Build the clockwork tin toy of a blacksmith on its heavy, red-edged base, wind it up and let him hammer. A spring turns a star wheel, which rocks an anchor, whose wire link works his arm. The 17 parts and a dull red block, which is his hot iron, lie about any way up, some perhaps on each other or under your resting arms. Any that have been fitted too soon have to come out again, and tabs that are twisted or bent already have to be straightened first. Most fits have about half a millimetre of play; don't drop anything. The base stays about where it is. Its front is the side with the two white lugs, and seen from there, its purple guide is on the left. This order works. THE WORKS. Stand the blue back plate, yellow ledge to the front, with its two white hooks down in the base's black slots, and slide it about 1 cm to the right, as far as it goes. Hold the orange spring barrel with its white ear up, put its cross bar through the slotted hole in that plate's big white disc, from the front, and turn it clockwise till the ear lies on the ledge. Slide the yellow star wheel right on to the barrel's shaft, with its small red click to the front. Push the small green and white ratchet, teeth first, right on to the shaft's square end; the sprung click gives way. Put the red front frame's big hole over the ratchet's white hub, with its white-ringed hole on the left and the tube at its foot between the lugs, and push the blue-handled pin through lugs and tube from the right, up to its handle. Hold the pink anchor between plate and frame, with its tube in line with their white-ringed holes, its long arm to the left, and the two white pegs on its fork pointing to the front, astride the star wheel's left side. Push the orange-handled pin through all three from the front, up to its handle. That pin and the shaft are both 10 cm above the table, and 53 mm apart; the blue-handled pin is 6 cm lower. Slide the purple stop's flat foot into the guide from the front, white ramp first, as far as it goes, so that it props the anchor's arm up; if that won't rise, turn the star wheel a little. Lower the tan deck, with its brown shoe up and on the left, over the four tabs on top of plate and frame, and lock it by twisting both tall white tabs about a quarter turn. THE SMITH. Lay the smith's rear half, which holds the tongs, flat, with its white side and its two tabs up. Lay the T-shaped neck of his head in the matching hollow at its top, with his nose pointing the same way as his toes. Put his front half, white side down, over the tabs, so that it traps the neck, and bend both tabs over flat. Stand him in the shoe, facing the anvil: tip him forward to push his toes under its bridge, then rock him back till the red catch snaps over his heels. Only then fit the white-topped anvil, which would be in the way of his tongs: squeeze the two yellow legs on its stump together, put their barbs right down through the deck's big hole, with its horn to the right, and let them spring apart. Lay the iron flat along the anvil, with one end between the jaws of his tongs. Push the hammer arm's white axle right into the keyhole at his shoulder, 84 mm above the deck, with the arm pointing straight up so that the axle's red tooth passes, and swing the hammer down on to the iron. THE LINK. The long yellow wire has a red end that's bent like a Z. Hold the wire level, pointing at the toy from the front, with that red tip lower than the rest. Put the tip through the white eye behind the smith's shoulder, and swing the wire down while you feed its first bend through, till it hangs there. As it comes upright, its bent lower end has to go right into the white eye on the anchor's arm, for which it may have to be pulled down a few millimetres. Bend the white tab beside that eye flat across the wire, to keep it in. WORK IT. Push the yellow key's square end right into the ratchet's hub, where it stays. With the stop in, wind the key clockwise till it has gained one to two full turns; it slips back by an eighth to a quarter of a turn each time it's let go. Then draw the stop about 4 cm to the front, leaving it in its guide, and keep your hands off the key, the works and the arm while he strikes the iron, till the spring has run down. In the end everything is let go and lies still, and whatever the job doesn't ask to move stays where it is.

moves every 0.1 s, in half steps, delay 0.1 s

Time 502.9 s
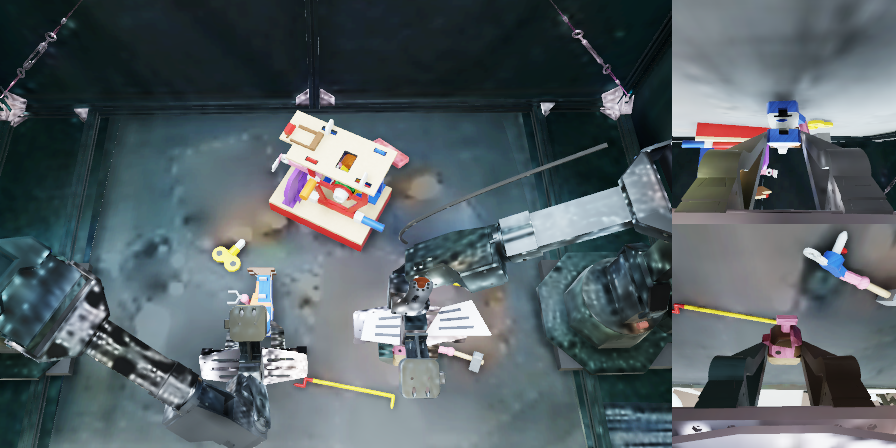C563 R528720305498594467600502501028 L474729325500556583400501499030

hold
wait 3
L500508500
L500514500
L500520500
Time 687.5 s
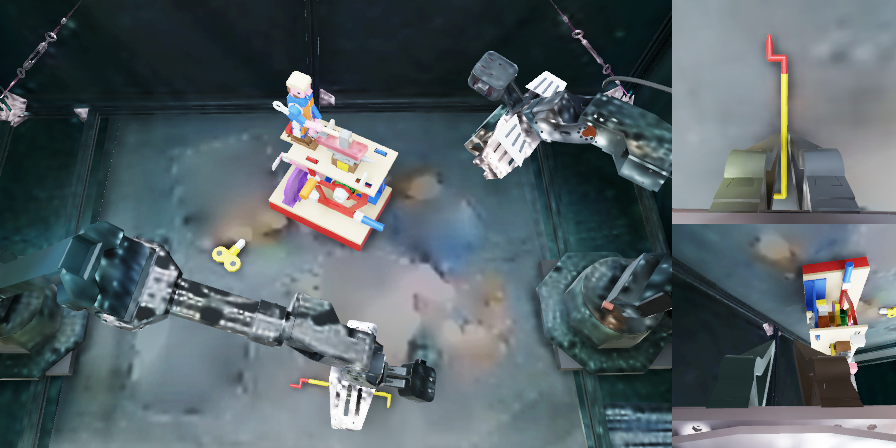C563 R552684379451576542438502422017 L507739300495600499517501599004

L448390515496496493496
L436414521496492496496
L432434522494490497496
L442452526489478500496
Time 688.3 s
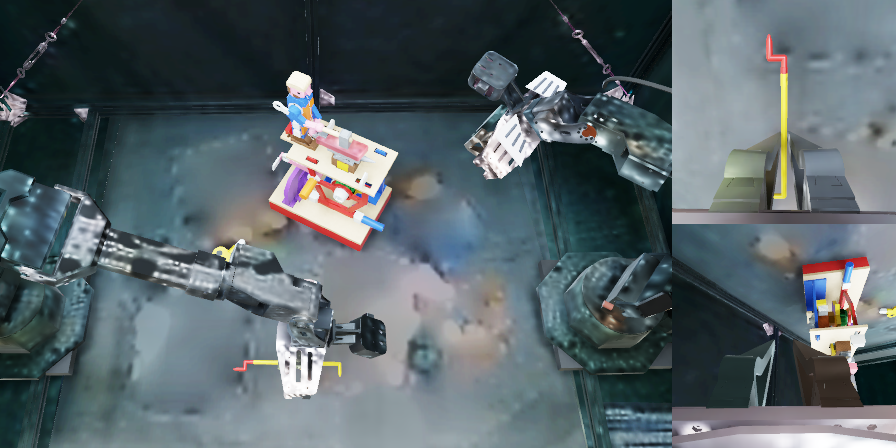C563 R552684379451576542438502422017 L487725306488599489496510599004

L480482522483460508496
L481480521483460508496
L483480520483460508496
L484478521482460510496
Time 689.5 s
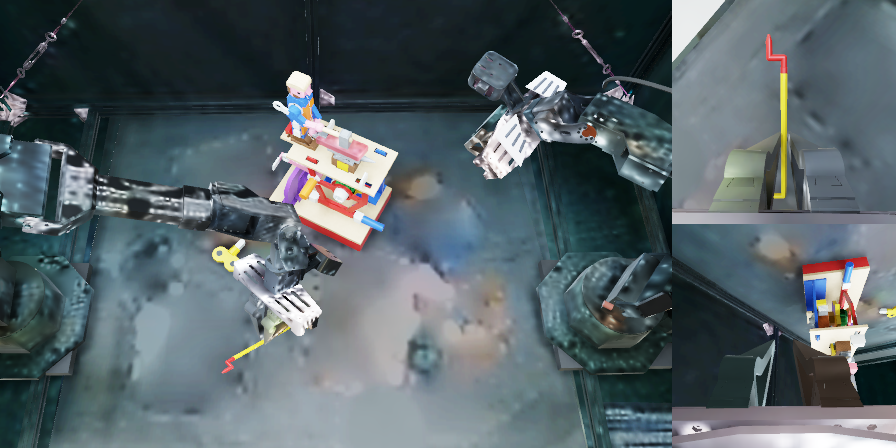C563 R552684379451576542438502422017 L477723315484586451429524566004

L491472514483462511496
L493472516480462511496
L494472517480462511496
L496470518480460511496
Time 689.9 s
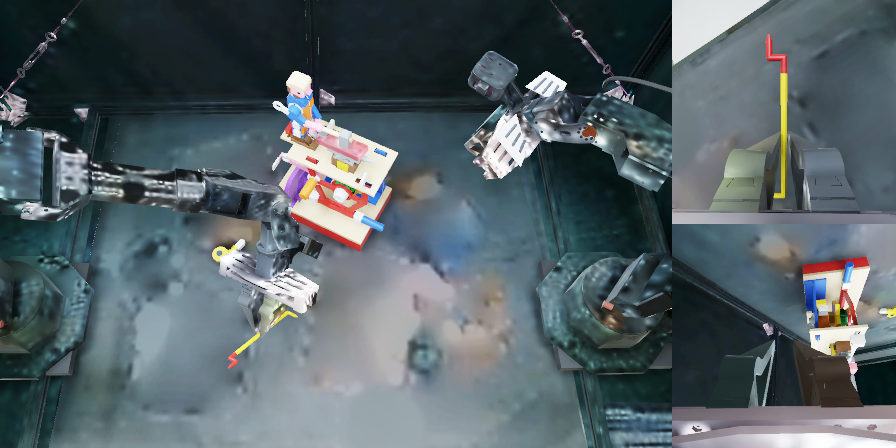C563 R552684379451576542438502422017 L476722317488579439414522545004

L497468517482460513496
L497468517482462513496
L497468517480462511496
L498474513486476506496
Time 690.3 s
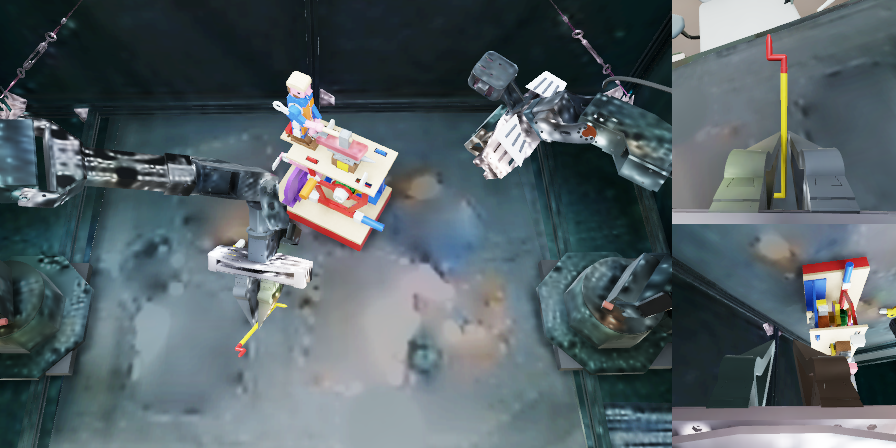C563 R552684379451576542438502422017 L474719320496571429404517522004

L501480507493488501496
L501482501
L503484500
L501486501
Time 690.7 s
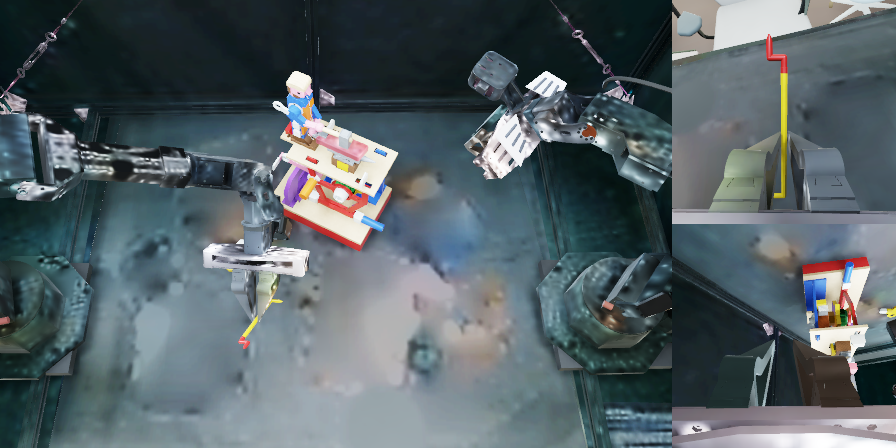C563 R552684379451576542438502422017 L474718321499568426402514514004

L501486501
L501488501
L500494503
L500496503
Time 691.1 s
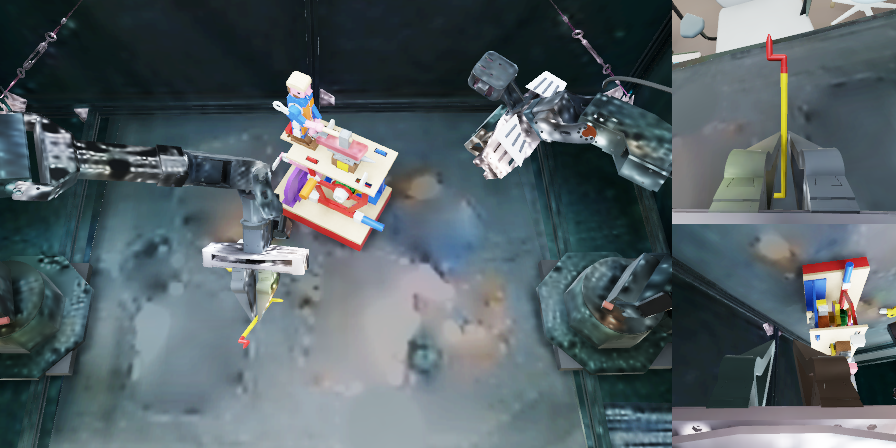C563 R552684379451576542438502422017 L474716321500567426402516514004

hold
hold
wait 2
L500496506494486506496
L500488511486474511496
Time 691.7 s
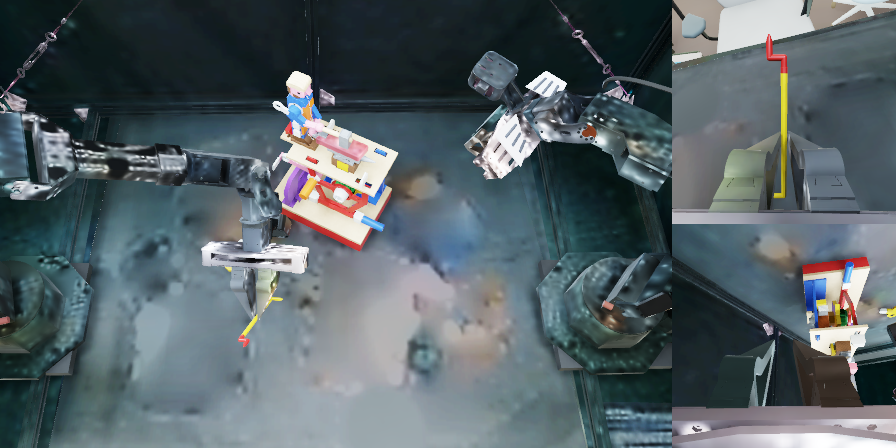C563 R552684379451576542438502422017 L474716321501567426402515512004

L498484518480466514496
L500482520479464515496
L500482520479466515496
L501480518479466515496
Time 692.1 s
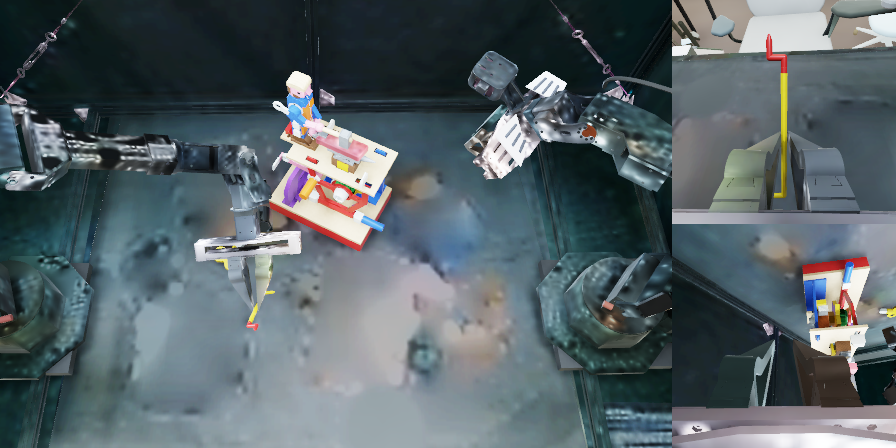C563 R552684379451576542438502422017 L474713325511559420401507491004

L501480521477466514496
L501480521476466515496
L501480524474466514496
L501480524474468514496
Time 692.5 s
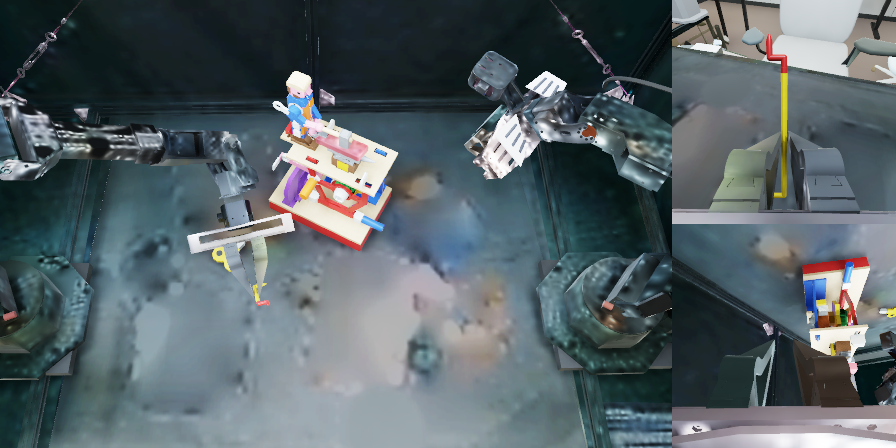C563 R552684379451576542438502422017 L474710329524549416405495470004

L503480525474468514496
L504478527474468514496
L503478531474466514496
L503478531473466513496
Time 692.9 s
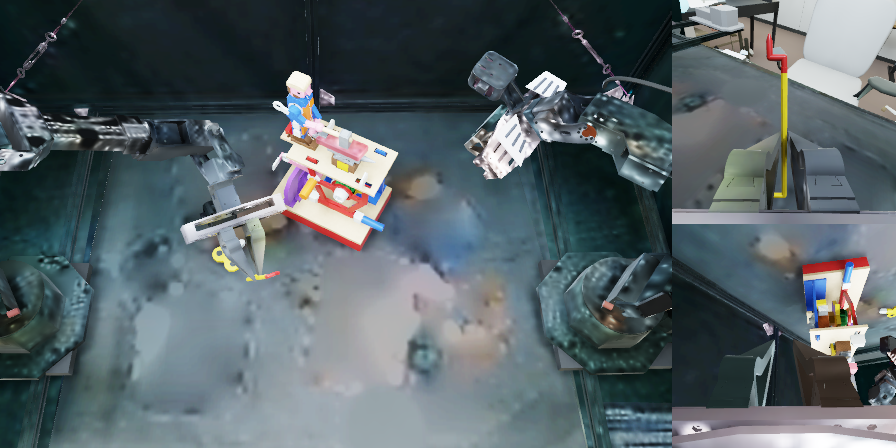C563 R552684379451576542438502422017 L475706334537539416414481453004

L501480533470468512496
L501480535470468512496
L500480537470468512496
L501480538472468511496
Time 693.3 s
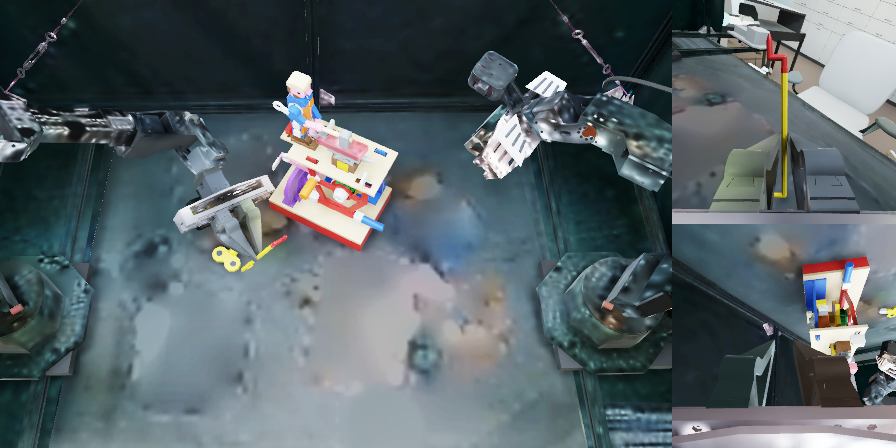C563 R552684379451576542438502422017 L475702340551529419426466441004

L500480540470468510496
L498480541467468510496
L495480544467468510496
L495480547469468508496
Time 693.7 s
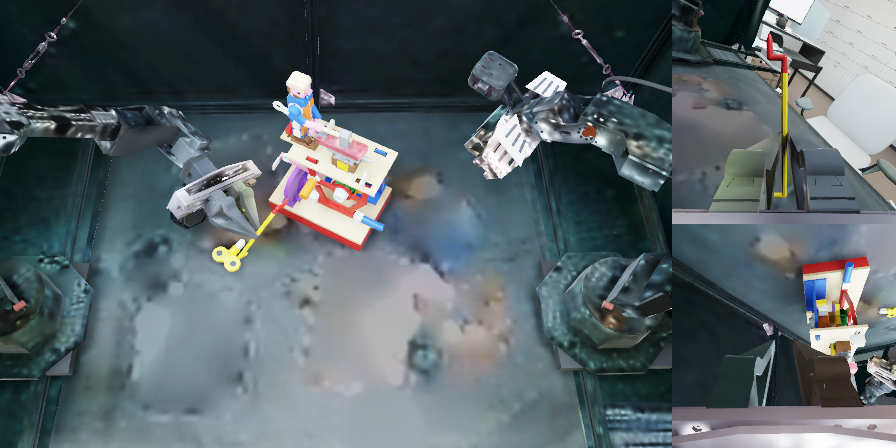C563 R552684379451576542438502422017 L474698347565519427441452435004

L495480547467468507496
L494482548467468507496
L493484547469472505496
L493486541470476504496
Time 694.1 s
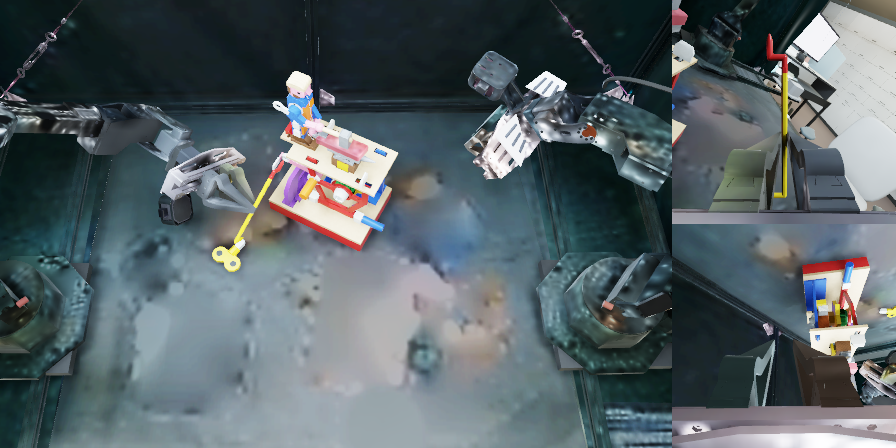C563 R552684379451576542438502422017 L473694356578510438456438435004

L491490534475480503496
L496496518484488501496
L497498514487490501496
L496500516486492503496
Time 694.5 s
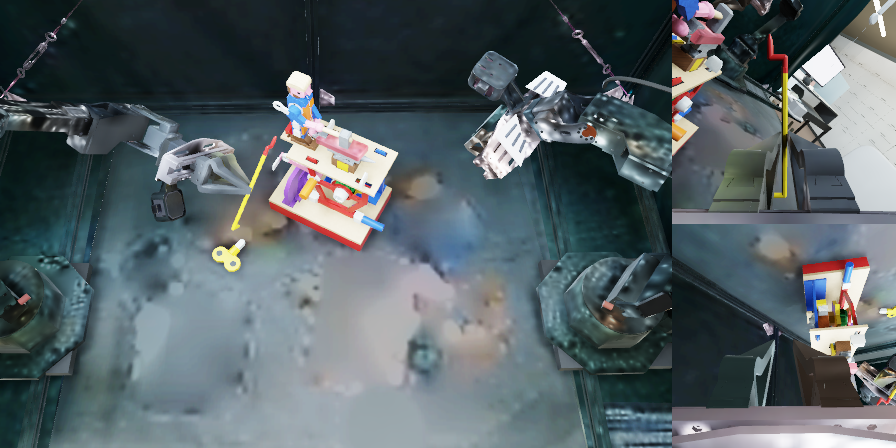C563 R552684379451576542438502422017 L472692361584504446464430438004

L494500517486490503496
L494500517486492503496
L496498516487492501496
L497498517487490501496
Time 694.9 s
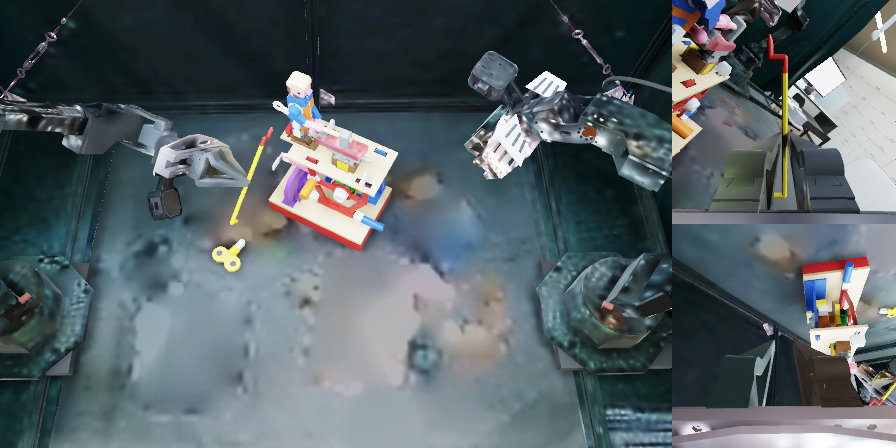C563 R552684379451576542438502422017 L471691364587501451467426441004

L497500511489492503496
L499502507491496503496
L500506503494498503496
L500506503
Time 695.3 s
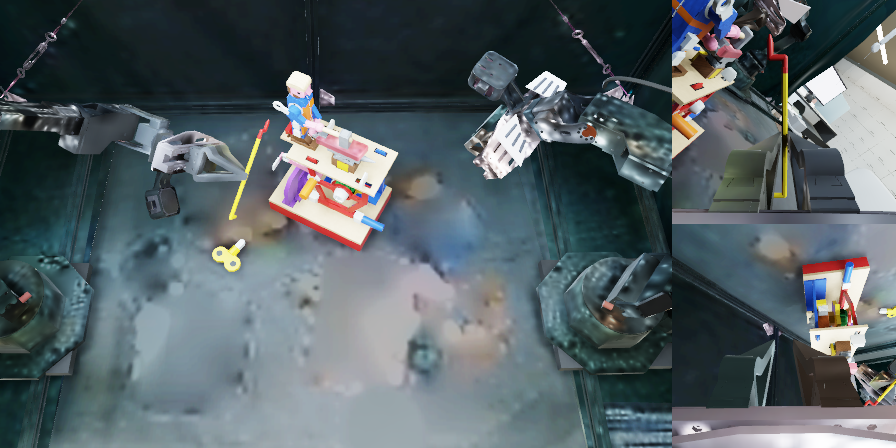C563 R552684379451576542438502422017 L471690366589500454470424442004

L500506500
L501506501
L500506500
L501506501
L501506501
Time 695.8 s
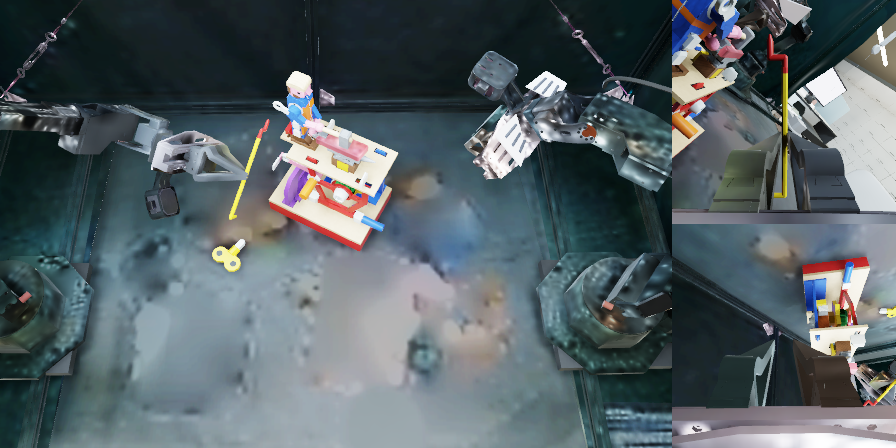C563 R552684379451576542438502422017 L471690366589500454470423443004

L500506500
hold
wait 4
L501490501487500504496
L501482504476500510496
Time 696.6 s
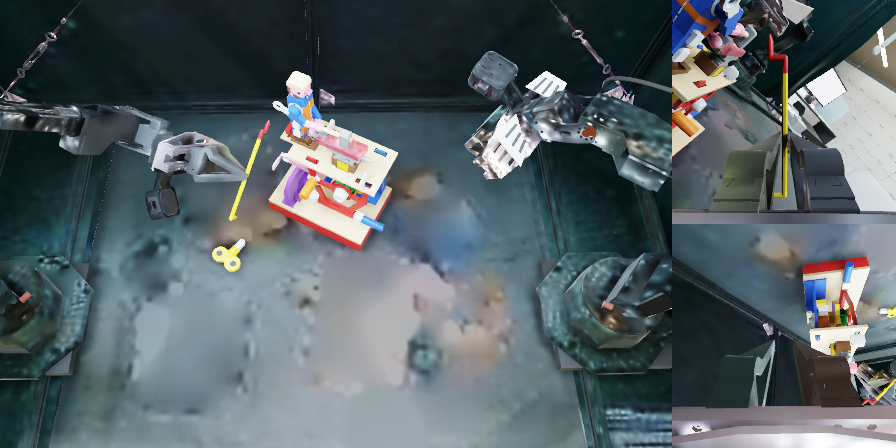C563 R552684379451576542438502422017 L471691366589500454471422445004

L501472504472500514496
L501466504472500514496
L503462506473500513496
L503462506473500513496
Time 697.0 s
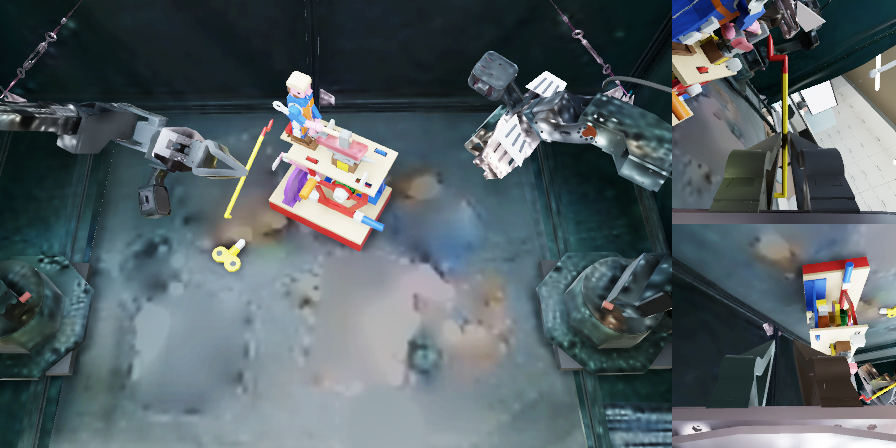C563 R552684379451576542438502422017 L471688366589499455480409463004

L504460507473500513496
L503460506473500513496
L503460509474498514496
L503460509474498514496
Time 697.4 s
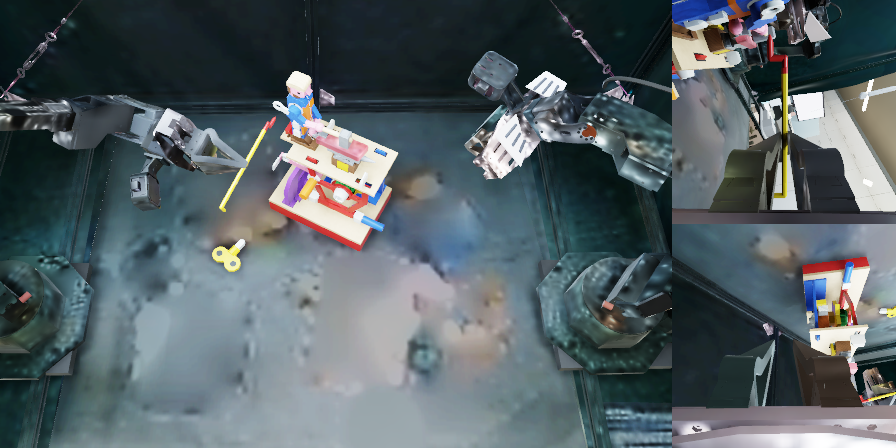C563 R552684379451576542438502422017 L471683366589499455490402483004

L504460507474498514496
L503460506473500513496
L503468506486500506496
L501480504
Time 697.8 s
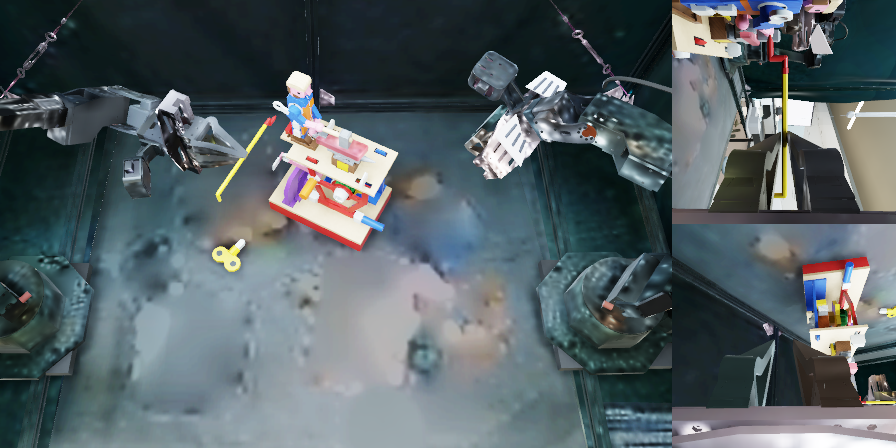C563 R552684379451576542438502422017 L471679367590500456501400502004

L501484501
L501486501
L501486501
L501486501
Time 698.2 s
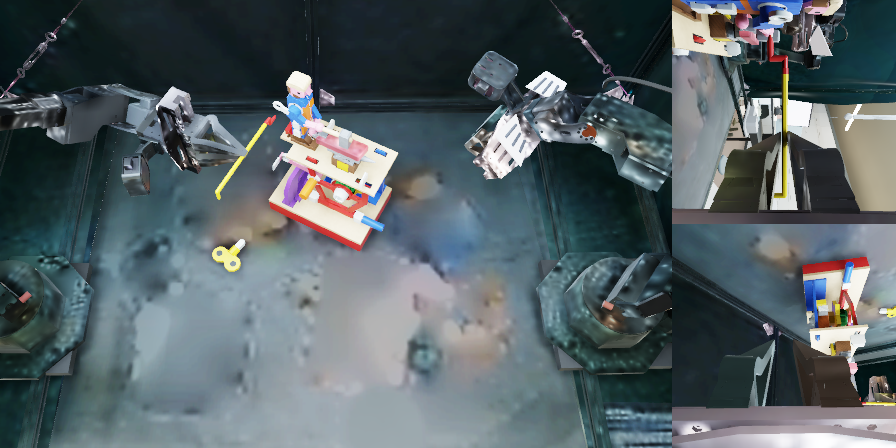C563 R552684379451576542438502422017 L471678367590500456501400504004

L501488501
L501492501
L501496501
hold
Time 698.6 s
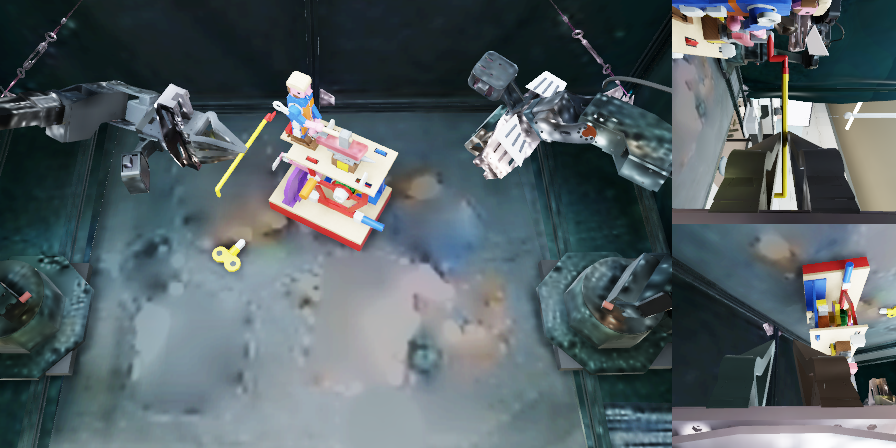C563 R552684379451576542438502422017 L471677367590499456500400502004

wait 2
L501500504
L503500506499502501496
L504502510
L506506511499504501496
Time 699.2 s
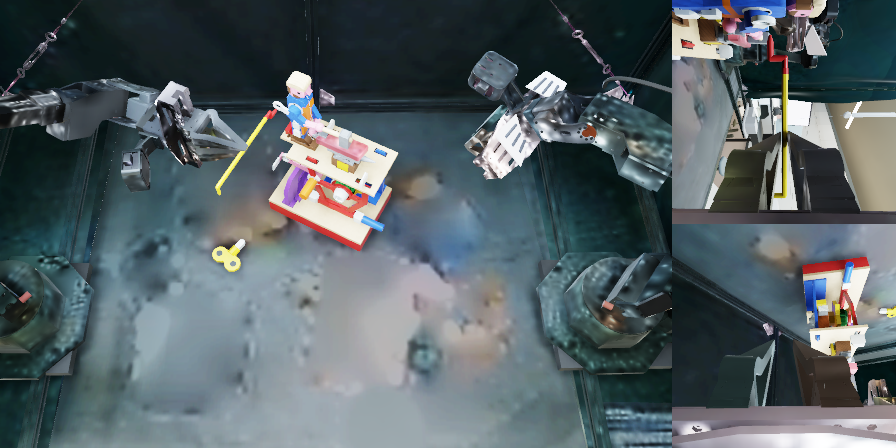C563 R552684379451576542438502422017 L471676368589499455500400502004

L506508511
L506508511
L504508513
L506508511
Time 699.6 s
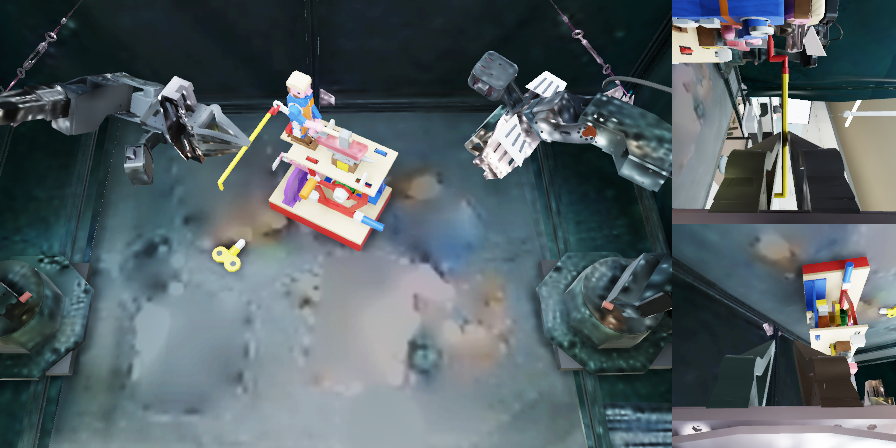C563 R552684379451576542438502422017 L472675370589499454499400502004

L506508511
L506506511
L504508513
L504510513
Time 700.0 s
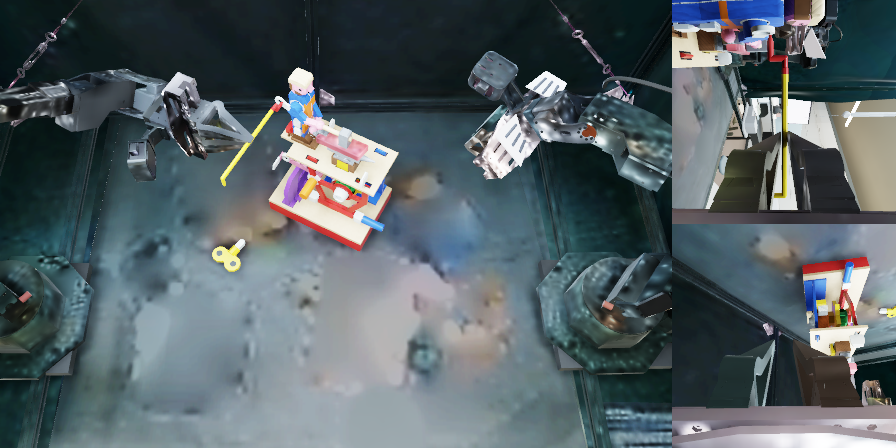C563 R552684379451576542438502422017 L473675371589499453500400502004

L504510513
L504510513
L504508513
L503508511
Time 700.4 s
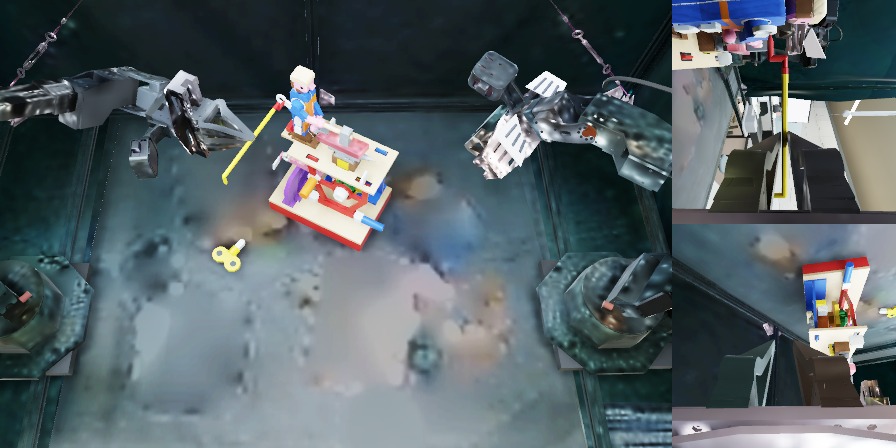C563 R552684379451576542438502422017 L474675371588499452499400502004

L503508511
L503508511
L503508511
L503508511
L503508511
L501508510
L501508510
L501508510
L501508510
L501508510
L501508510
L500508506
L496508501
L494506497
L492508491
L490506487
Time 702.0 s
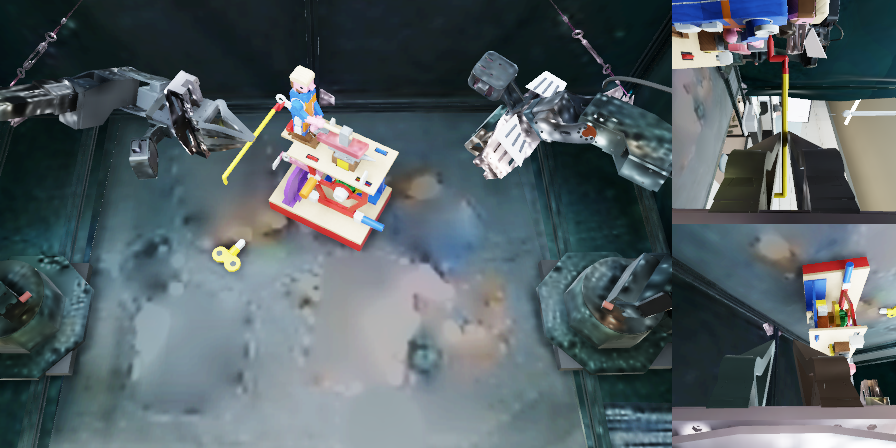C563 R552684379451576542438502422017 L474676371588499452500400502004

L487504484
L487502484
L489502480
L492502486
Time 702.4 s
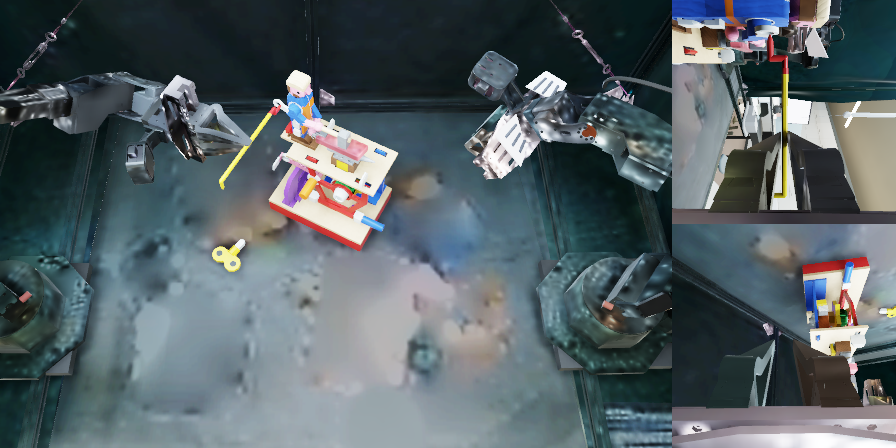C563 R552684379451576542438502422017 L472676370589499454500400503004

L494502489
L496504490
L497504491
L497502491
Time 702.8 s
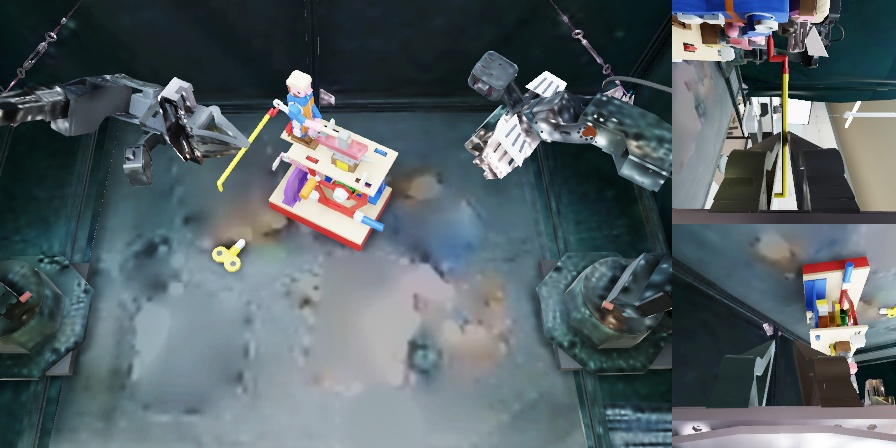C563 R552684379451576542438502422017 L472676369589499454500400503004

L497502494
L499502493
hold
hold
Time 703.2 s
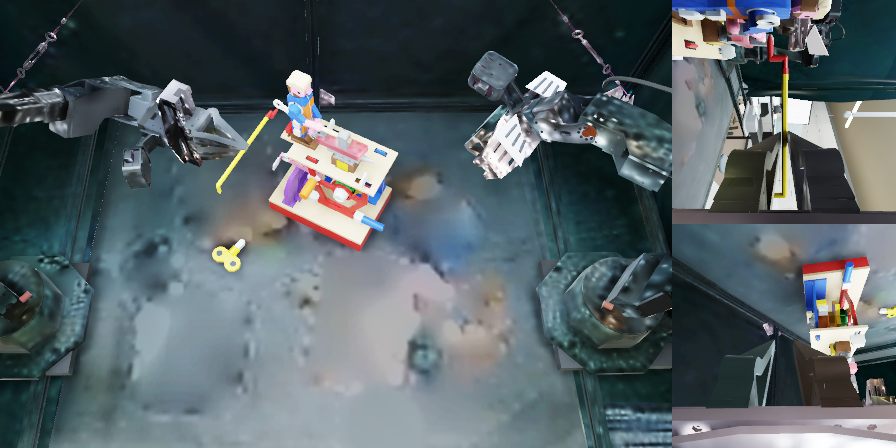C563 R552684379451576542438502422017 L471676369589499454500400502004

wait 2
L500500503
L501500507
L500500511
L503500514
L506502517
L506502520
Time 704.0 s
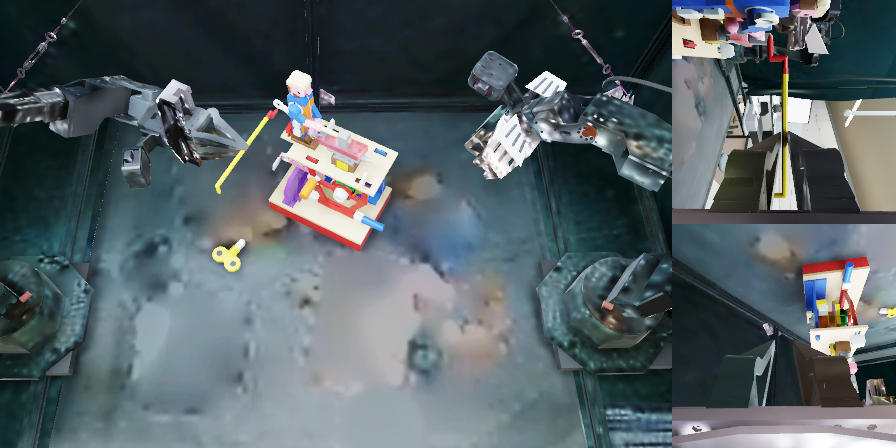C563 R552684379451576542438502422017 L471676369588499453500400502004

L506500520
L506500520
L506500520
L506500520
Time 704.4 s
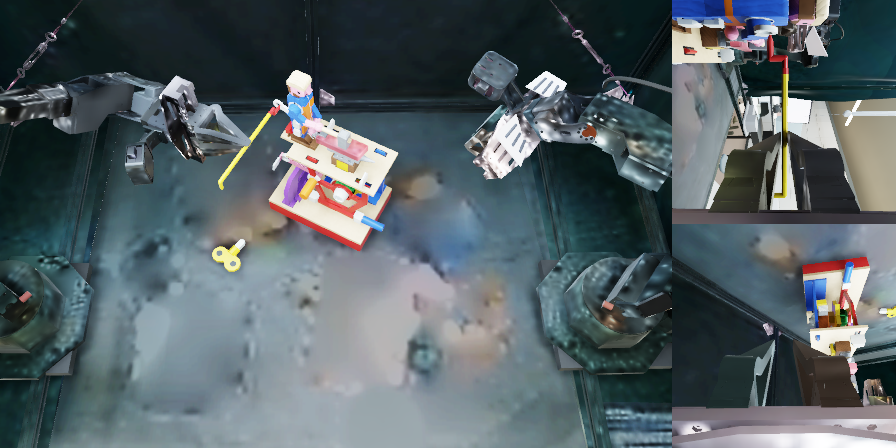C563 R552684379451576542438502422017 L472676370588499453500400502004

L506502520
L506502520
L503502517
L501502516
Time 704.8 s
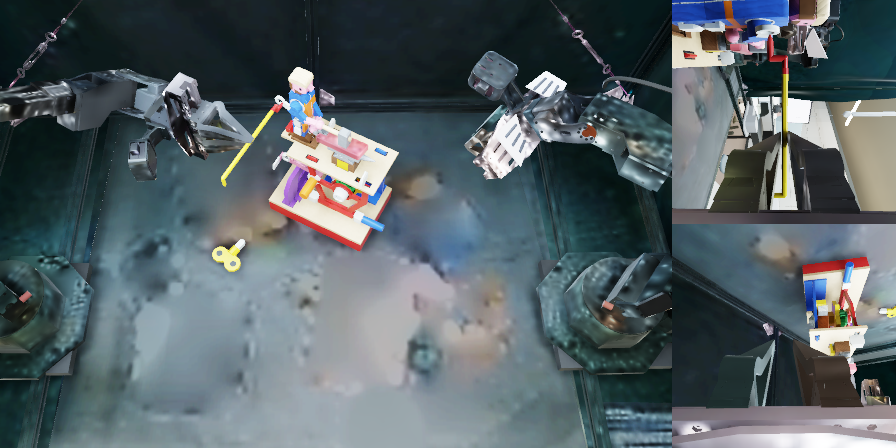C563 R552684379451576542438502422017 L473676371588499453500400502004

L500502514
L500502514
L501502516
L501502516
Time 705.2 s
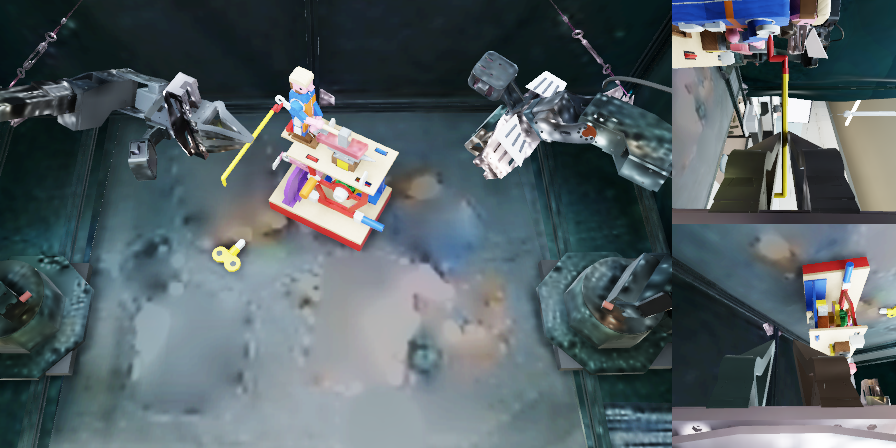C563 R552684379451576542438502422017 L473676371588499453500400502004

L500500511
L500500508
L500502508
L500502508
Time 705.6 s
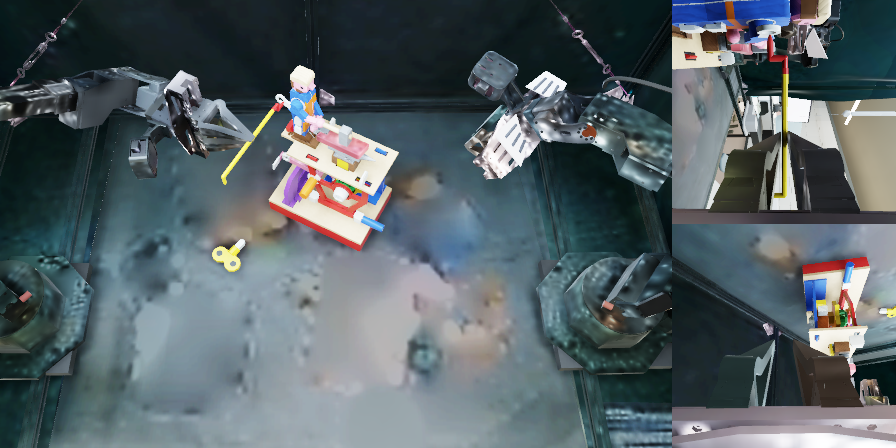C563 R552684379451576542438502422017 L473676372588499452500400502004

L500500508
L499502507
L500500508
L500500508
L500502508
L500500508
L500500508
L500500508
L499500504
L496500501
L493502499
L493502496
L490500496
L490500493
L492498494
L494496489
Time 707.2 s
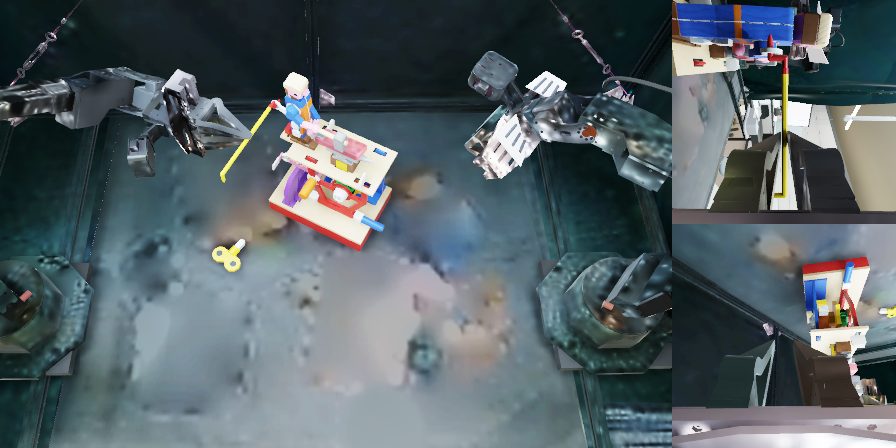C563 R552684379451576542438502422017 L472677373589500455501400503004

L499494490
L499494493
L501496496
L504496499
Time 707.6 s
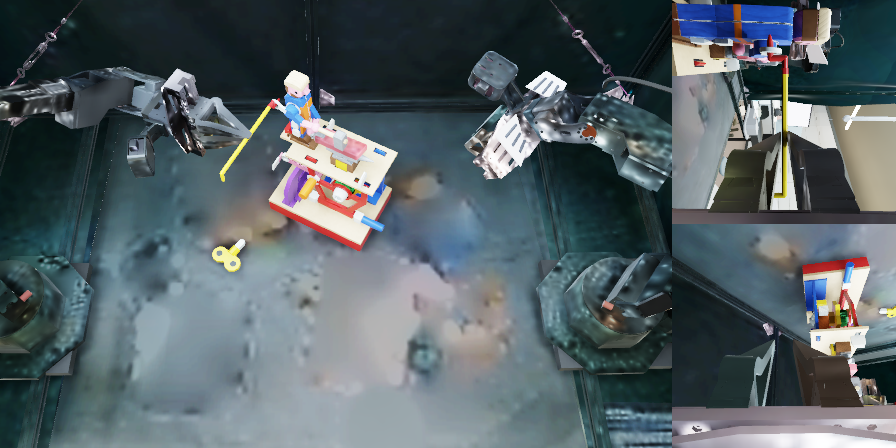C563 R552684379451576542438502422017 L472677374589499455501400503004

L503498497
L500498494
L500496492
L499498490
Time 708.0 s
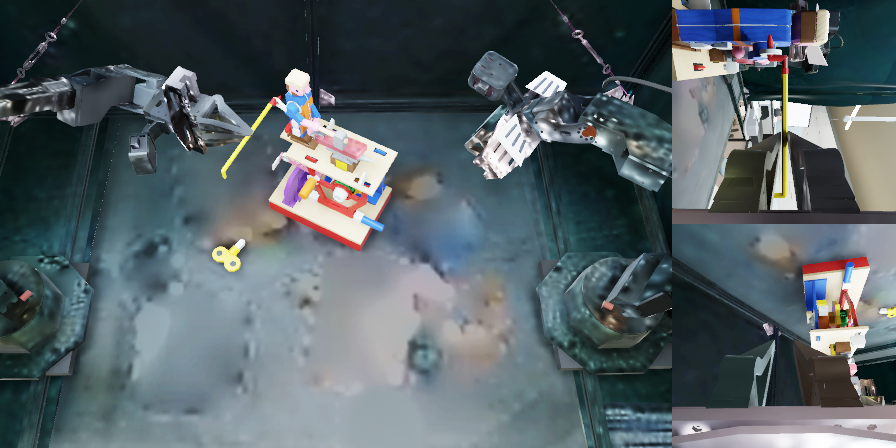C563 R552684379451576542438502422017 L473677375589499455501400503004

L500498492
L499498490
L500498492
L500498492
L501498493
L501498493
L501498493
L501498496
L501500496
L501500496
L501500496
L501500496
hold
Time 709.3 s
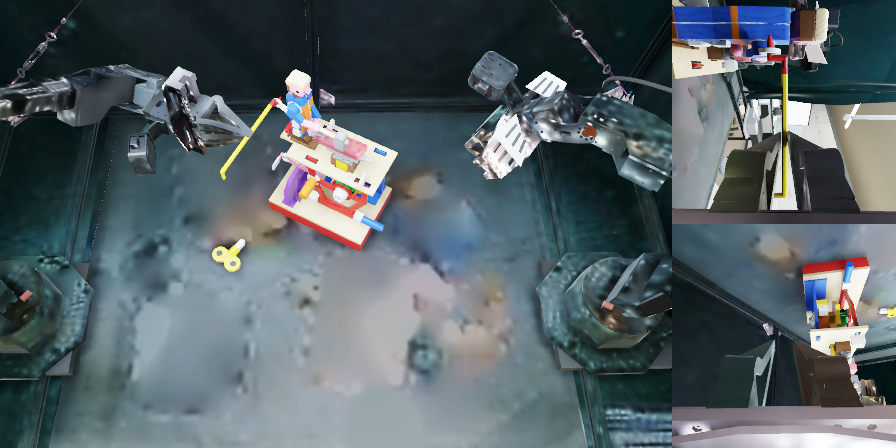C563 R552684379451576542438502422017 L473676374589499454500400503004

hold
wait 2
L499510499513502493496
L500522497527502487496
L500532497534502483496
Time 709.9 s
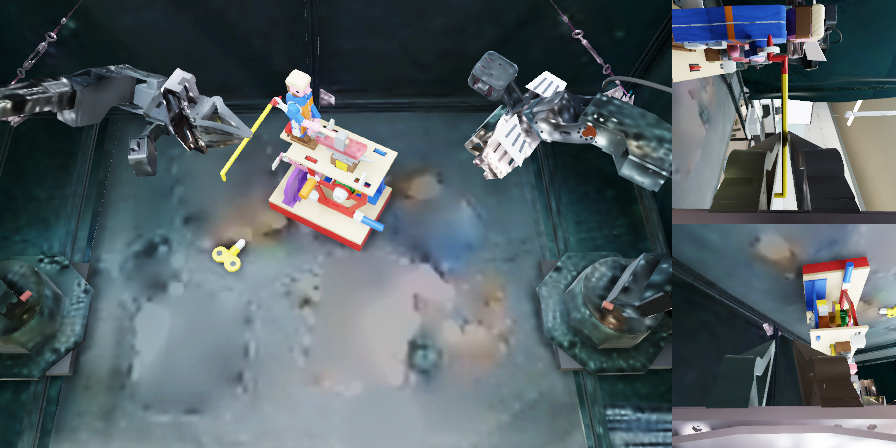C563 R552684379451576542438502422017 L473677374588499453497400496004

L501536501534500480496
L503536506534500480496
L504534507534500480496
L504532510534500480496
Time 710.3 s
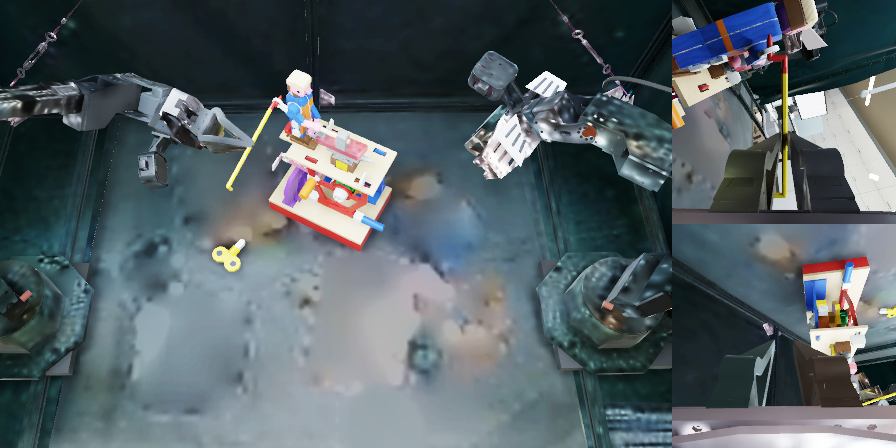C563 R552684379451576542438502422017 L473682374588500453485405473004

L504532510534500480496
L506530514534500480496
L507528516534500480496
L508526520536500479496
